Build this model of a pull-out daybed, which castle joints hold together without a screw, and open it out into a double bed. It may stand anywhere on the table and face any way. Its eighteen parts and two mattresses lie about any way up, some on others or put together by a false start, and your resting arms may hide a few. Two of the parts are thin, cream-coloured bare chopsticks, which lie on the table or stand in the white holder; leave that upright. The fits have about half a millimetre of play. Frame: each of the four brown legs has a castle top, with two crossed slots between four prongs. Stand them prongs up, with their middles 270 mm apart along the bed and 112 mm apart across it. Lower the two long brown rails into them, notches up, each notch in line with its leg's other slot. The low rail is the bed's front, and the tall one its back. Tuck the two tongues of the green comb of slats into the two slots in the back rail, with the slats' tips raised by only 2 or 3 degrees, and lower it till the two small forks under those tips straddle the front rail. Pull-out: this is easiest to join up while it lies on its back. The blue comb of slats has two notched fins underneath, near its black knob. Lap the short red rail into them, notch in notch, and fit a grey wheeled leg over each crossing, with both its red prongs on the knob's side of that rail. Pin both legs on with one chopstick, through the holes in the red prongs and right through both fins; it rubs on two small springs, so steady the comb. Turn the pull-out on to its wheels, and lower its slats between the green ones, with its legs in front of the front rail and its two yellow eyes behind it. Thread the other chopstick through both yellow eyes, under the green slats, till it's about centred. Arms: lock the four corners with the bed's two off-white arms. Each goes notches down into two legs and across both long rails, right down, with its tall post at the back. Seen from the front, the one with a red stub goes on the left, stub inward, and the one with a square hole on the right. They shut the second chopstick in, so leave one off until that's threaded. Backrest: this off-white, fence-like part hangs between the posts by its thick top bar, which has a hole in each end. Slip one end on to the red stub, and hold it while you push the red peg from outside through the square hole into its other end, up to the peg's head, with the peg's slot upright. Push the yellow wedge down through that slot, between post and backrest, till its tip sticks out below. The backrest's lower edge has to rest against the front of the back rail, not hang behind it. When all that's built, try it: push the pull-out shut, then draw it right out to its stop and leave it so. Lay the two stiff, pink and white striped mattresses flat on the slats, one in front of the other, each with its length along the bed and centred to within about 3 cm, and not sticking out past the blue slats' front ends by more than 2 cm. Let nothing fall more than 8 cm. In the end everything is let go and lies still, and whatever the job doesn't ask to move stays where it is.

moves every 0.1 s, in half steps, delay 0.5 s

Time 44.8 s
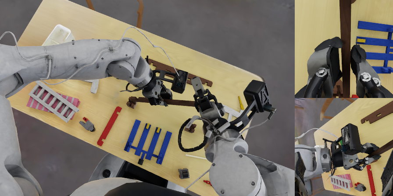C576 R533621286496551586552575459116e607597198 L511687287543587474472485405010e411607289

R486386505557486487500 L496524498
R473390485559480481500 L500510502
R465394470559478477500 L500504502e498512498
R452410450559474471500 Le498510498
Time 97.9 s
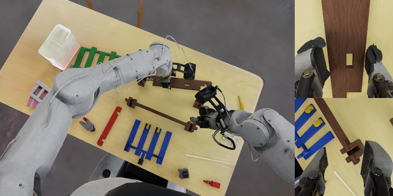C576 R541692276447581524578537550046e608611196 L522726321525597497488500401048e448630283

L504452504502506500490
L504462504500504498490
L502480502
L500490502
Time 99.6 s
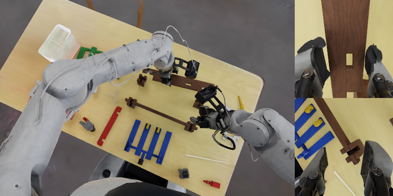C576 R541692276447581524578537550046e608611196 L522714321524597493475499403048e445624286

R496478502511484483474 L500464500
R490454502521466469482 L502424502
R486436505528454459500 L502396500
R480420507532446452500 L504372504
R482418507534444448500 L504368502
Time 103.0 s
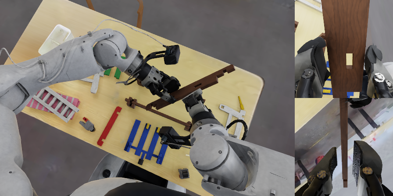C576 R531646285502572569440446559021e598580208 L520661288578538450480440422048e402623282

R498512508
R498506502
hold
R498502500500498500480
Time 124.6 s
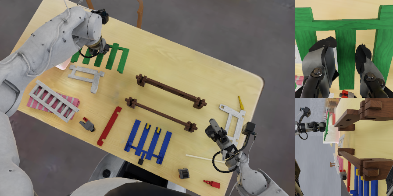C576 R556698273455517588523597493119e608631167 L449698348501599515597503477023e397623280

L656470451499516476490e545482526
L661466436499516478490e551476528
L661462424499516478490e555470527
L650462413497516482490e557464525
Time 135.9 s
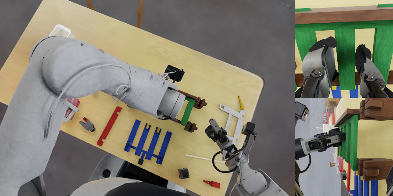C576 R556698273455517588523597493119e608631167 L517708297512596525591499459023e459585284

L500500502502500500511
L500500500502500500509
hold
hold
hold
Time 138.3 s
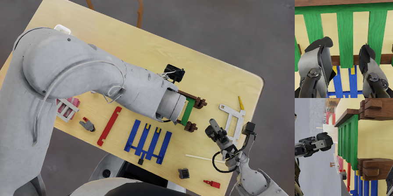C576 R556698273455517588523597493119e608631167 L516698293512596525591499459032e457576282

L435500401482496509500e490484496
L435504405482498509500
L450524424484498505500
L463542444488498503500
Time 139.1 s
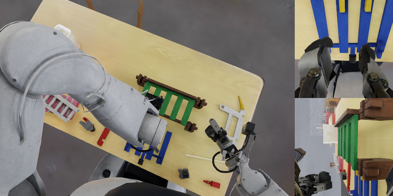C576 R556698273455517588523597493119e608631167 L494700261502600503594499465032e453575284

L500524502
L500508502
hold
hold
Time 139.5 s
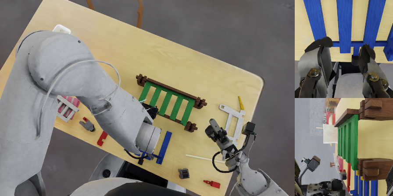C576 R556698273455517588523597493119e608631167 L491713256500600500594500466032e456583285

hold
hold
hold
L502508502
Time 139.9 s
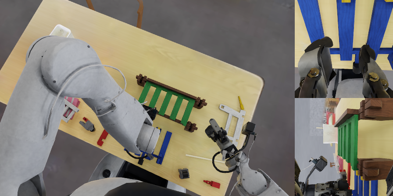C576 R556698273455517588523597493119e608631167 L491716256500600500594500466032e457588286

L502518502
L498532500
L498542498
L498540498
L498534498
L498524500
L498516498
L498506498
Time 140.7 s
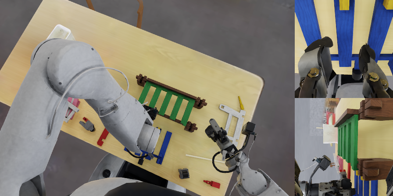C576 R556698273455517588523597493119e608631167 L491721257500600500594500466032e458591286

hold
L498500498500500500467
L500502500500500500467
L498502498498500500478
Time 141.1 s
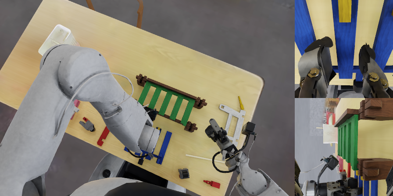C576 R556698273455517588523597493119e608631167 L491726257500600500594500466032e460596285

L498500498498500500478
L498500498500500500478
L498496498
L498492498
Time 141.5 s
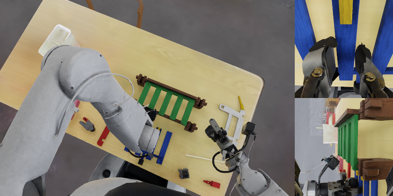C576 R556698273455517588523597493119e608631167 L491727257500600500594500466023e460596285

L498480498
L500468498
L502458500
L500454500
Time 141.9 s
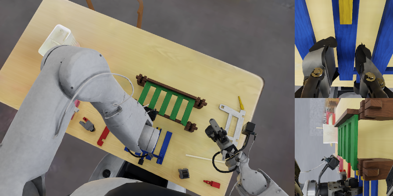C576 R556698273455517588523597493119e608631167 L491727257500600500594500466023e460595285

L500462500
L500472498
L500486498
L500494498
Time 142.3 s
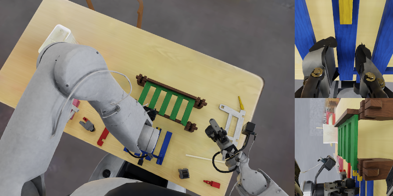C576 R556698273455517588523597493119e608631167 L491721256500600500594500466023e459592286

L498498498
L498498498
hold
hold
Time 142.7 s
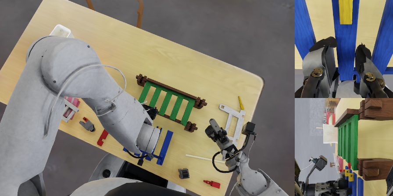C576 R556698273455517588523597493119e608631167 L491716257500600501594500466023e457587286

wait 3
L500484498498502498490
L502468498498504498490
L506458498499516484490
L508454496497528472490
L502470490492544462490
L504488490490554454490
L495500486488560459490
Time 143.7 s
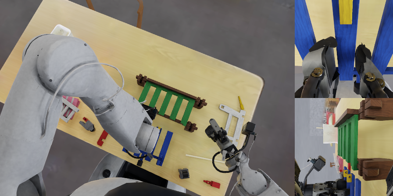C576 R556698273455517588523597493119e608631167 L491713256501600499594499465023e454584286

L495502488490562460490
L500502492490566462490
L500504496492566466490
L500506496495570470490
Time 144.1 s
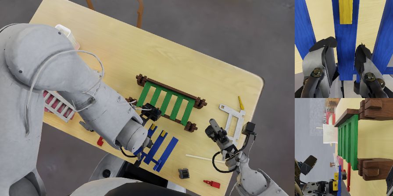C576 R556698273455517588523597493119e608631167 L495706254528596490574472438023e447578287

L504506494497572472490
L506506496501572474490
L508506494503574474490e522530501
L510504492507574478490
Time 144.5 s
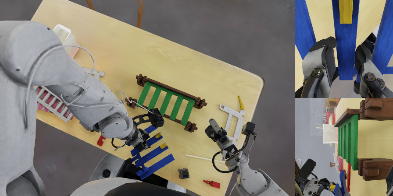C576 R556698273455517588523597493119e608631167 L495705250542583465525452416023e443579288

L512502491509574480490
L512500489515576479490
L512502491519574479490
L511500487523574481490
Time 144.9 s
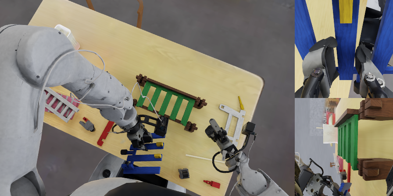C576 R556698273455517588523597493119e608631167 L495706248532576443468452418023e447583288

L514500489527574483490
L514498489531572482490
L509498488533570482490
L507498488539568480490
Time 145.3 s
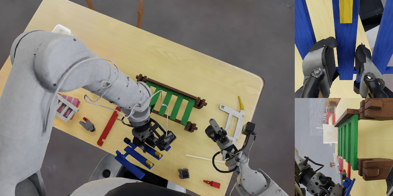C576 R556698273455517588523597493119e608631167 L496706246510579439423467445023e455585286

L507498488543566480490
L503502486543560482490
L503508486541556482490e535490468
L499534488529540487490e526532493
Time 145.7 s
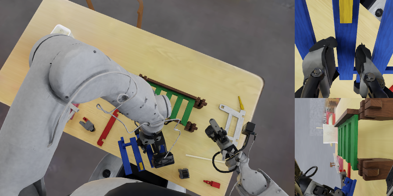C576 R556698273455517588523597493119e608631167 L498707245493591458402486486022e465580279

L499558484518526491490
L495574488508512498490
L496578494e505588522
L498560500e486578533
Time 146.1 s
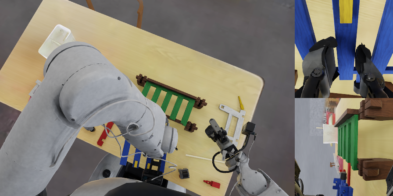C576 R556698273455517588523597493119e608631167 L500708244496600493404498528022e474576271

L496542494
L498522496
L500514502e477532523
L500508500e477526521
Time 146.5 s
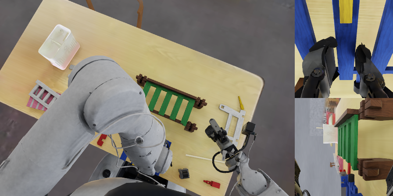C576 R556698273455517588523597493119e608631167 L500720243500600502408500539022e478585271

L500504496
L502500496
hold
hold
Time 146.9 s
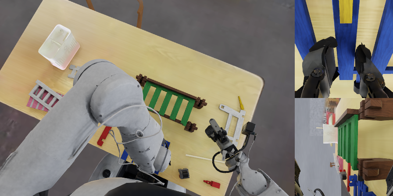C576 R556698273455517588523597493119e608631167 L500726243500600502408499539022e477593274

hold
hold
L500502500500500500514
L500502500500500500510
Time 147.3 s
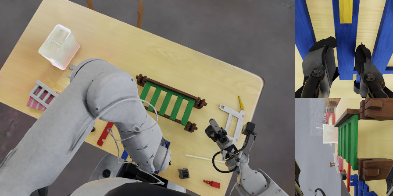C576 R556698273455517588523597493119e608631167 L500726242500600501407499538022e475596276

L500502500500500500508
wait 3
L498492500
L498484500
L500464500e477482517
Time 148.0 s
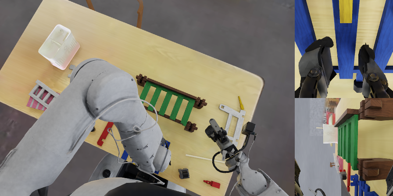C576 R556698273455517588523597493119e608631167 L500726242500600501407500538031e474596277

L502450502e469472520
L504452498
L502462498
L500480500
L500492502
hold
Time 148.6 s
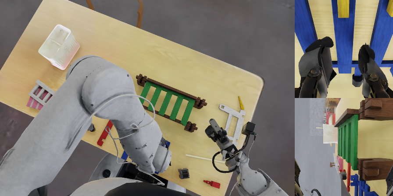C576 R556698273455517588523597493119e608631167 L500719242500600501407499538031e472593278

hold
hold
hold
L498484502
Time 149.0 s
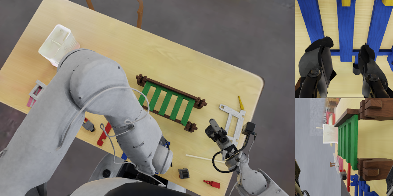C576 R556698273455517588523597493119e608631167 L500716242500600501407500538031e470589279

L494468506
L473458527
L454454546500502498500
L425472574500504500500
L408488588
L394498597500502502500
L396500597
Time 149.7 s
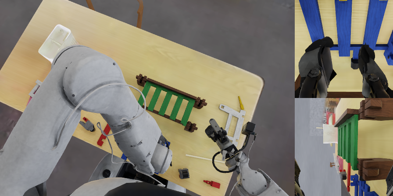C576 R556698273455517588523597493119e608631167 L498711244500600501408500538031e465584280

L396502595500502502500e444460499
L398504595e456466494
L418522580502502502500
L439540563
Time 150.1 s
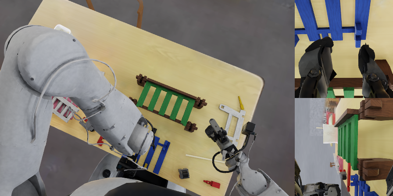C576 R556698273455517588523597493119e608631167 L482707260501600500409501542031e451575284

L467546528
L482542509
L496524500
L498510500
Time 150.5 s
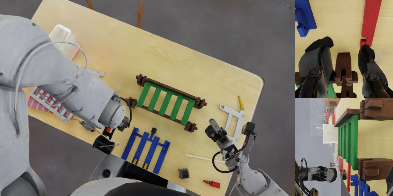C576 R556698273455517588523597493119e608631167 L464709278501600501410501545031e441571285

hold
hold
hold
L500510500
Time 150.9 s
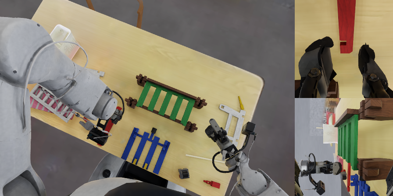C576 R556698273455517588523597493119e608631167 L459716281501600500410501544031e440575287

L500518500
L500532498
L500542498
L500540498
L500534498
L502522500
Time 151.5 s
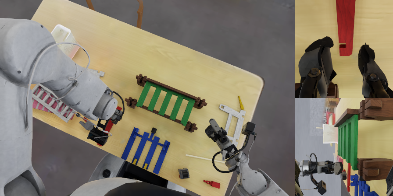C576 R556698273455517588523597493119e608631167 L459718281501600501410500544031e441578288

L502514498
L502506500
hold
L500502500500500500468
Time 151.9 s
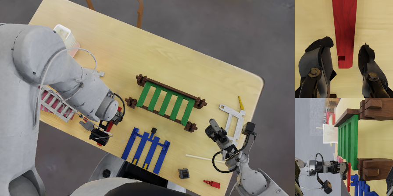C576 R556698273455517588523597493119e608631167 L459725281501600501410500544031e442583289

L500502500500500500468
L500500500500500500478
L500500500500500500478
L500500500500500500478
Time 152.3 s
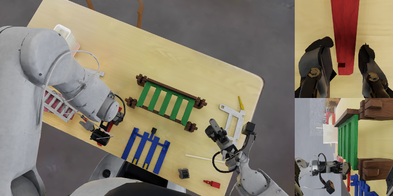C576 R556698273455517588523597493119e608631167 L459726281501600500410500544031e442586290

L500496500
L500492500
L500478500
L500468500
L498458500
L498454500e501452486
L498462500e505460486
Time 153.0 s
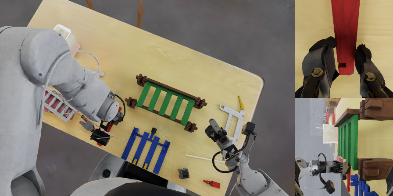C576 R556698273455517588523597493119e608631167 L459726281501600501410500544023e442584289

L500472502
L498486500
L498494500
hold
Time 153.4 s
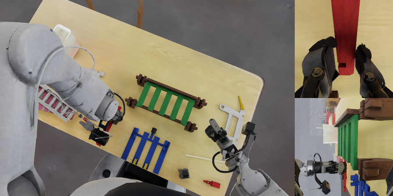C576 R556698273455517588523597493119e608631167 L459719281501600500410501544023e442579288

hold
hold
R492488500510502492460 L498480498
R482476499517504483460 L500462498
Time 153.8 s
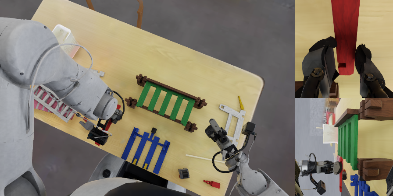C576 R556698273455517588523597493119e608631167 L459716282501600501410500544023e442574286

R460452498530508467460 L502422502
R448434498542512452460 L500394502
R434418495550512448460 L502374506
R430416495552512447460 L502368506e470384409
R428416497550512448473 L518388509491494488490e458414422
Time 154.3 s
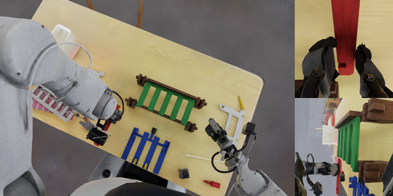C576 R555696274457514589529596499089e607632167 L459712281501600500410501544023e440569284

R430418499550512448486 L531410513483490479490
R442432511538508460500 L549448520470478463490
R453450522527506473500 L567476523460470452490
R471468527515504485500 L569494523454462450490
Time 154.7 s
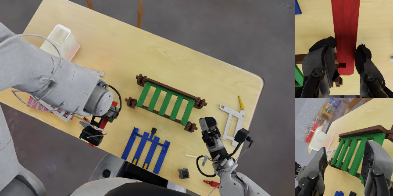C576 R545681274469497595565572523034e606635168 L459689280500600499410501544023e433554275

R483480527508500496500 L571500519452458452490e449580557
R497494516 L573502519452452456490e458582550
R500498506 L573504519454448460490
L573504517456442464490
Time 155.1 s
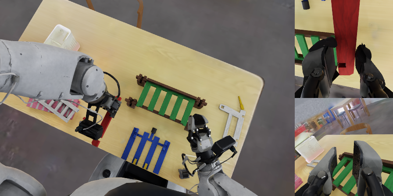C576 R533668275473480594585541533021e603640173 L469677282526594479410531529023e422549270

L575504514458440466490
L575504514461438470490
L575504514461434474490
L579502510463432480490
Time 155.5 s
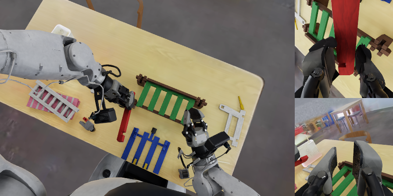C576 R531665279472477593586538535021e602642176 L485676285563570466423562483023e411564280

L580502506465432484490e513558519
L580500504469434485490
L578502500471436489490
L560502495478454495490
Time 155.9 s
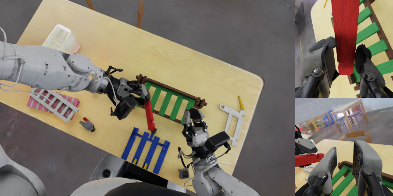C576 R531665279472477593586538535021e602642176 L501675290588545486457564436023e406579285

L544500490486472497490
L522500497494486498490
L510500492
hold
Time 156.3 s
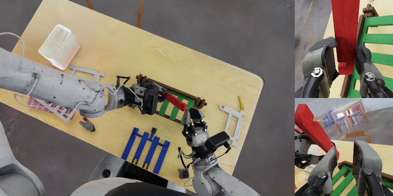C576 R531665279472477593586538535021e602642176 L516675296589537525504550414023e408590288

hold
hold
hold
R496496508
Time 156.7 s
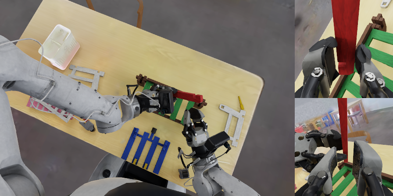C576 R531665279472477593586538535021e602642176 L521675294586537534515545412023e413595290

R495494516
R491490528500502498500
R490488539
R488486537
R492488532
R495494522
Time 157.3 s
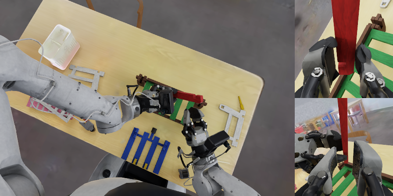C576 R530665280472477593586538535021e602642177 L521675294586537534515545412023e413595290

R499496514
R500500504
hold
R500500500500500500480
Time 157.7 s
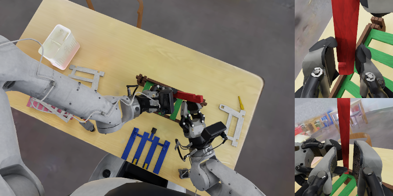C576 R528663287473478594586537534021e601643181 L521675294586537534515545412023e413596290

R500500500500500500480
R500500500500500500490
R500500500500500500491
R500500500500500500491
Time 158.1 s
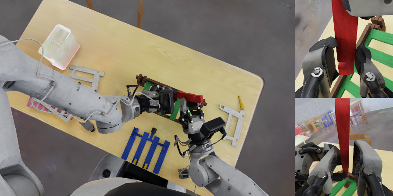C576 R528662289473477594586537534021e600644183 L521675294586537534515545412023e413596290

R500500500500500500491
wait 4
L500500500500500500514
L500500500500500500511
L500500500500500500509
hold
hold
hold
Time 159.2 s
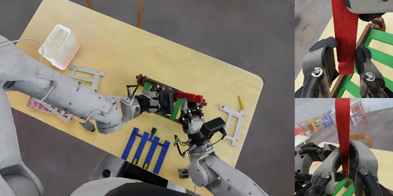C576 R528662289473477594586537534010e600644183 L521675294586537534515545412023e413596290

L494498498
L488494495
L469488489
L457482486
L459482488
L469484489
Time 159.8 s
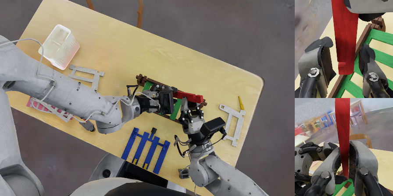C576 R528662289473477594586537534010e600644183 L521675294586538534515545412032e412595290

L484490495e476500491
L494496500e484504495
hold
hold
